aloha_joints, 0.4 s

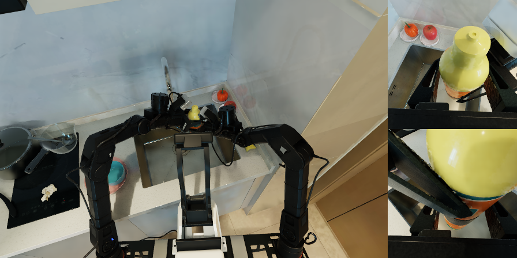R joints 39 97 -68 -23 12 -22, 414 -7 224, 51 78 -37, 84 -55 1, 52. L joints -44 100 -98 11 -12 26, 413 -13 283, 40 -81 -43, -90 -44 0, 52. Camera -134 -3 983, 57 0 -82, -5 -100 -3
[-0.766, 1.748, -1.706, 0.193, -0.203, 0.448, 0.57, 0.687, 1.694, -1.186, -0.409, 0.217, -0.389, 0.56]

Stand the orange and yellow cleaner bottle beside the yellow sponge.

[-0.770, 1.741, -1.718, 0.185, -0.214, 0.452, 0.13, 0.686, 1.693, -1.185, -0.412, 0.222, -0.383, 0.12]
